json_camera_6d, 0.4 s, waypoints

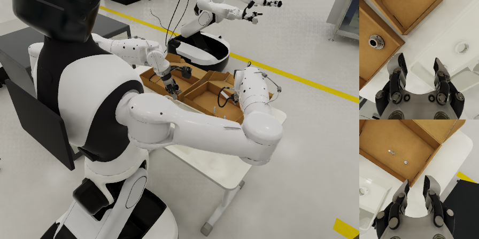R 279 -78 1093, 9 25 96, 99 11 -12, 33. L -26 -133 1219, 34 65 67, 11 68 -72, 64. Camera 879, 0 -72 -69
{"right": {"position": [0.279, -0.078, 1.093], "rotation": [0.135, -0.962, 0.236, 0.987, 0.110, -0.117], "gripper": 0.033}, "left": {"position": [-0.026, -0.133, 1.219], "rotation": [0.933, -0.321, -0.165, 0.108, 0.684, -0.721], "gripper": 0.064}}

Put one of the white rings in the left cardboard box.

{"right": {"position": [0.279, -0.078, 1.093], "rotation": [0.137, -0.962, 0.237, 0.987, 0.111, -0.118], "gripper": 0.034}, "left": {"position": [-0.028, -0.015, 1.136], "rotation": [0.932, -0.179, -0.316, -0.110, 0.690, -0.716], "gripper": 0.065}}
